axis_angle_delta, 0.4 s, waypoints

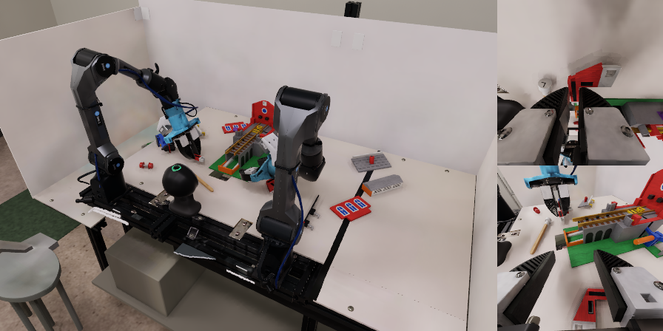R 250 -74 205, 23 87 -45, 97 -25 0, 69. L 250 157 182, -1 -39 -92, 100 -1 0, 16. Camera -543 -509 840, 71 40 -57, 49 -87 0

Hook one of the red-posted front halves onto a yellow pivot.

right position: 0.0 0.0 0.0; rotation: -0.46 -0.89 -0.02 0.7; gripper: 7.0
left position: 0.2 0.0 1.0; rotation: 0.36 -0.54 0.76 0.3; gripper: 0.0
